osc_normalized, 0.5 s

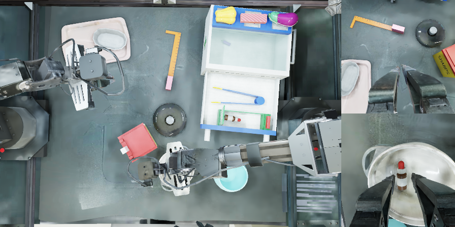R -141 -40 34, -29 9 -95, 95 13 -28, 23. L 128 139 196, 12 -63 -77, -98 -19 0, 0. Camera 1 -1 861, 6 -3 -100, 0 -100 3

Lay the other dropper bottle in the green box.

[-0.001, 0.008, -0.010, 0.002, -0.005, -0.001, 0.21, 0.000, 0.000, 0.000, 0.000, 0.000, 0.000, 1.00]
